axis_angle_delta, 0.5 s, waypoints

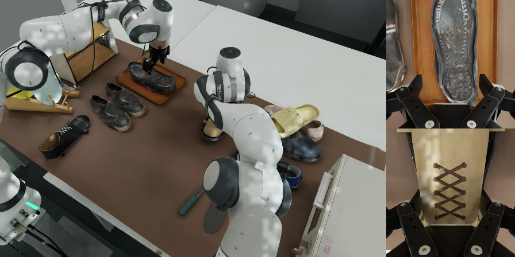R 727 -83 55, 10 1 -100, -6 100 1, 73. L 733 275 128, 5 24 -97, 99 -10 3, 87. Camera -6 -375 965, 51 31 -80, 52 -85 1

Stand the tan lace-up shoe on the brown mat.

right position: -2.6 1.0 3.8; rotation: -0.04 -0.02 -1.00 17.3; gripper: 3.3
left position: -3.4 0.4 0.7; rotation: 0.05 0.81 0.59 2.4; gripper: 8.8
